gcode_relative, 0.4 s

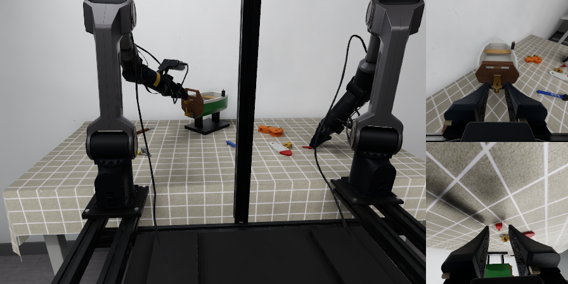R 276 -292 26, 26 41 -87, -85 53 -1, 36. L 441 160 161, 59 -63 -50, -73 -69 1, 29. Camera -560 126 375, 92 -8 -37, -8 -100 0

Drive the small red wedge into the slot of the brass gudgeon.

T1 G91 G1 X2.1 Y3.2 Z-7.5 A0.4 B0.0 C0.2 S36.0
T2 G91 G1 X0.0 Y0.0 Z0.0 A0.0 B0.0 C0.0 S29.2
